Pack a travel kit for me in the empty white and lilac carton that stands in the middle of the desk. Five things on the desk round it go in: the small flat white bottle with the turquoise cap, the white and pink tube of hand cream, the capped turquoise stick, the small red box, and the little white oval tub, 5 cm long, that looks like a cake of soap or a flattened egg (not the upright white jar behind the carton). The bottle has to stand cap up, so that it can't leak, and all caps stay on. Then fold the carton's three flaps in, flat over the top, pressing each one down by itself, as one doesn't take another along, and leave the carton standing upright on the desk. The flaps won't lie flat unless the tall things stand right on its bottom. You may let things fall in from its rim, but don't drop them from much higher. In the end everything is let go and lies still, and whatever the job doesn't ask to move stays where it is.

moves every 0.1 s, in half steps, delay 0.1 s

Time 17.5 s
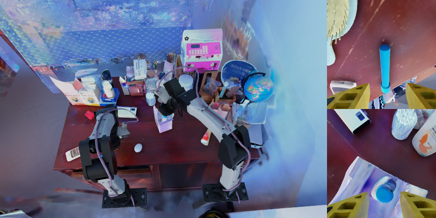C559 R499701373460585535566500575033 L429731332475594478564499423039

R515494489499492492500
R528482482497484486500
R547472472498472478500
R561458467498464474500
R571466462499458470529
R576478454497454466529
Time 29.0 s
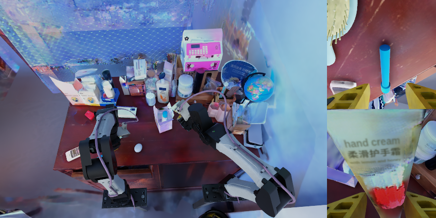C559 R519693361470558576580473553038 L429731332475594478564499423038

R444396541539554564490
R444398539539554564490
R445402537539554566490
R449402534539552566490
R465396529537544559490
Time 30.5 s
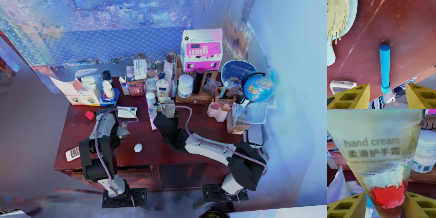C559 R501693368494530595600506504038 L429731332475594478564499423038

R484428503519512536490
R488426503517510532490
R488428501518508530490
R488428501518506528490
R488428501518506526490
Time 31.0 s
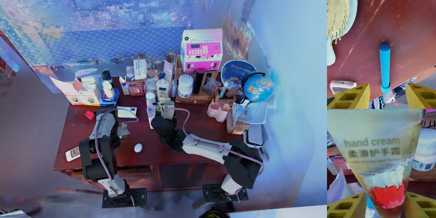C559 R500692368496528596599511501038 L429731332475594478564499423038

R490432501516506523490
R496446502512504519490
R502466500509504513490
R504482498503502506490
R504490496
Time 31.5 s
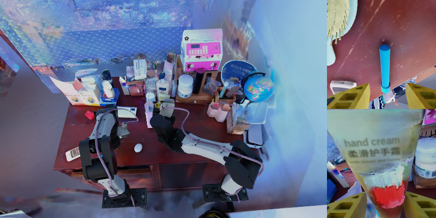C559 R498685369496521598598521499038 L429731332475594478564499423038

R504494496
R504496496
hold
R502506500
R500510500
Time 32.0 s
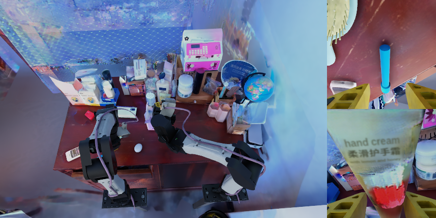C559 R498683368496519598597523500038 L429731332475594478564499423038

R500510500
R500510500
R500508500
R500506500
R500506502
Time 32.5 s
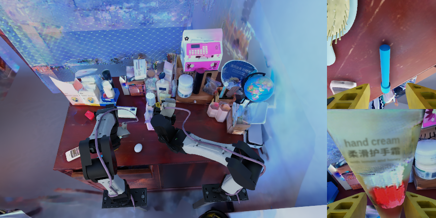C559 R499683368496520598598522499038 L429731332475594478564499423038

R500504502
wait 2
R469504505503500492490 L500508500
R441504509505502486490 L500514500
R443506509505502486490 L500514500
R439514509505504486490 L500520496
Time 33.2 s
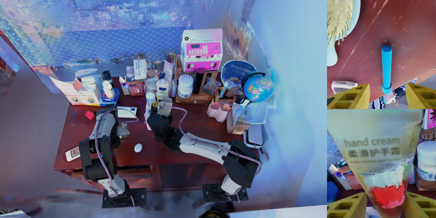C559 R492684369496520598598518501038 L429731333475595480564501423038

R443516511507506487490 L501526492
R436516517507506493490 L501532490
R433526512504504494490 L501534490
R443524509504504496490 L499534492
R447514508504506498490 L499532494
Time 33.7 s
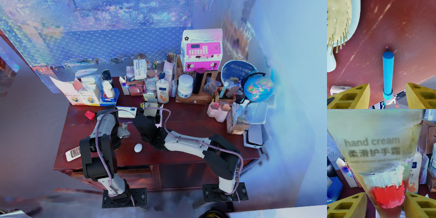C559 R479688372498517598599513500038 L429735333475595479564500423038

R447512508 L499532494
R445512505 L499532494
R483516492 L499534492
R518524481 L499532492
R530526480 L499526492
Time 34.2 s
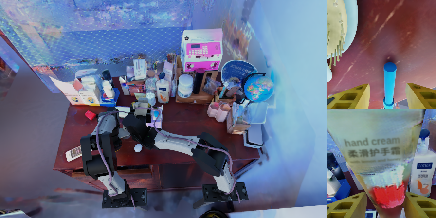C559 R473689372499516599599513499038 L429739334475595480564500423038

R538518479 L499524492
R536498479501502506490 L499522490
R536494479503502506490 L501524488
R528490482503502508490 L501522488
R515496487503502508490 L501518488
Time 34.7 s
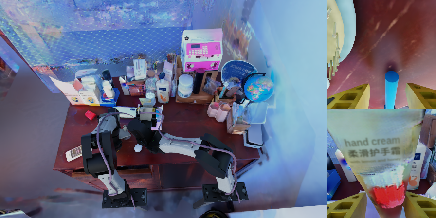C559 R479693369500518598600509499038 L429741334475595480564501423038

R509502489503502508490 L499514488
R505508490503502506490 L499512488
R505512490503502506490 L499510488
R505514490504502504490 L501510486
R505516492 L501510488
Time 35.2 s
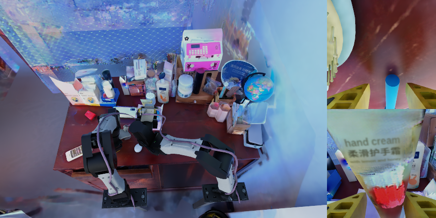C559 R479694368499518598599511499038 L429742334475595480564501423038

R505514492 L501506492
R503510494
R504512494
R504514494
R504514494
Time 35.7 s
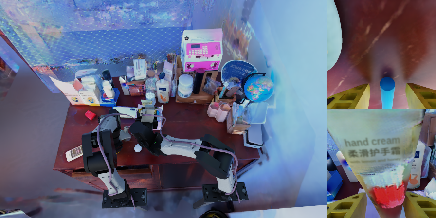C559 R479694368499517599599513499038 L429743333475594478564499423038

R504512494
R502508498
R500506500
R500506500
R500506500
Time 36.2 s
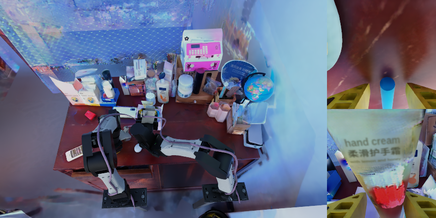C559 R480695367500516599599513498038 L429743333475594478564499423038

R500506500
R498506500
R498506500
R498506500
hold
hold
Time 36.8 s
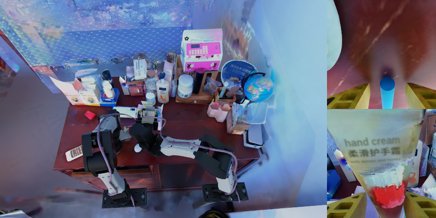C559 R480696367500516599599512498038 L429743333475594478564499423038

hold
hold
R502500498 L500500500502500500462
R506500495498500496490 L500500500502500500462
R506500495 L500500500500500500485
R504498496 L500500500500500500487
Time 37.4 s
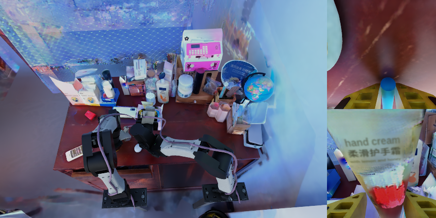C559 R480697367500517599599511498038 L429743333475594478564499423014

R504494498500500498516 L500500500500500500487
R506492499500500500516 L500500500500500500487
R506492499500500500515
R504492498
R504492498
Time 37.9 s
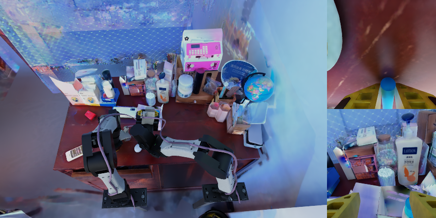C559 R480697367500517599599511498053 L429743333475594478564499423014

R504492498
R521478490498492498500 L502470502507500493490
R536464481496482496500 L504440502515500483490
R548456476495472494500 L509412507522500476490
R548452480493464493500 L515394511527500470490
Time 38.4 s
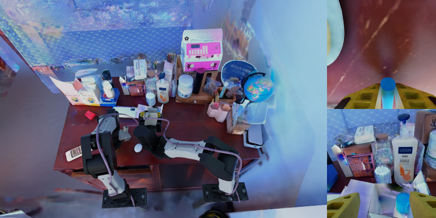C559 R485694363495518598600509503053 L429738332479596483564500423014

R541468487493464491500 L521404514523502470490
R541486489491462487527 L529410513521504468490
R541496487489460485527 L535412509519504463490
R537500487489460485515 L535414509519504465490
R539496485489458485500 L539408513523504466490
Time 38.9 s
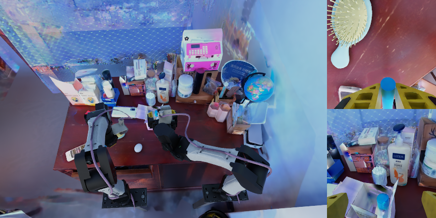C559 R498687360478523595598506521079 L431722336495600497563501423014

R540496483489456485500 L545406516523504464490
R536502483489458485500 L545412516523502466490
R538504481489456485500 L550410520525502464490
R538508479487454485500 L554408521525502464490
R536512479487454485500 L552412521525502466490
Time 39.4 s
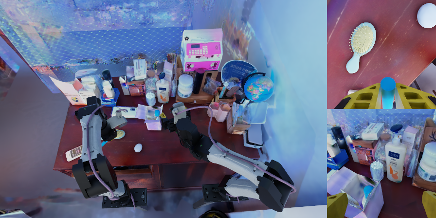C559 R510684358462529588592502539079 L438708340512599509562500422014

R534512477487452485500 L556410523527500464490
R534514473487450485500 L560408523527500464490
R532518473487452487500 L558412523527500464490
R533516469487450487500 L564410530529500464490
R533516467485448487500 L570408530529500462490
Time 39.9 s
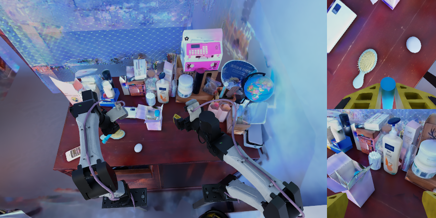C559 R523684357449537578584499555079 L445695344528593522561500421014

R531512468487448489500 L568410530527500464490
R531498468489446491500 L574408532529500462490
R531486467492444495500 L577410535529500460490
R529484468494446496500 L576414533529500462490
R519496467492446495500 L577412539533500463490
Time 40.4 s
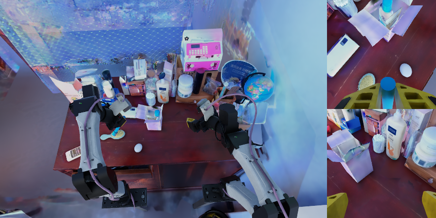C559 R536685355439547563571498570079 L456684349544584532561497421014

R511504467490444495500 L581408543535500463490
R507504470490448497500 L576410545537500463490
R498498474494458501500 L580416547537500463490
R490492475497470506500 L584420547537500461490
R486488479499480508500 L583432543533500463490
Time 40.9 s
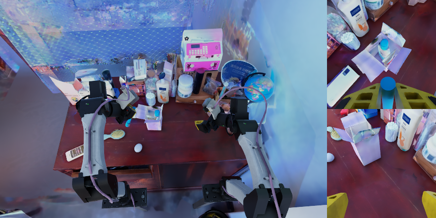C559 R540688352430554546554500584079 L469675356557570543561499421014

R489484489501486508500 L581444543533500463490
R490482495501490508500 L571452542533500465490
R492480497501490508500 L565456538533500469490
R494484499501492508500 L555452535533500471490
R496492500499496506500 L546446530530502476490
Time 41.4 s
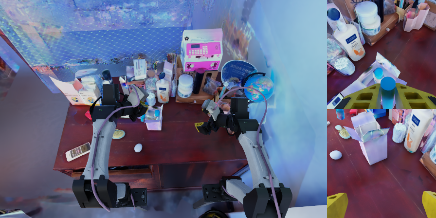C559 R539686351426553543550500587079 L482676361566556549562497421014

R496498498 L536450523530502476490
L531454517530504476490
L527462510528504476490
L527458508530504478490
L527454510532506479490
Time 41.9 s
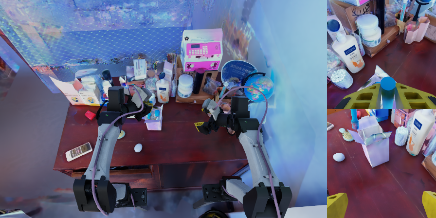C559 R538686351425551542549501587079 L486678364570547554563496422014

L527452508532506481490
L525452508530506482490
L520448506525506486490
L516446503523506488490
L512446501521506490490
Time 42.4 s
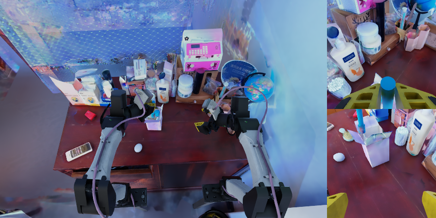C559 R538686351425551542549501587079 L488679365572540557563497422014

L512452497519506492490
L510456495517506491490
L510458495517506493490
L510464495514506495490
L506474499510504497490
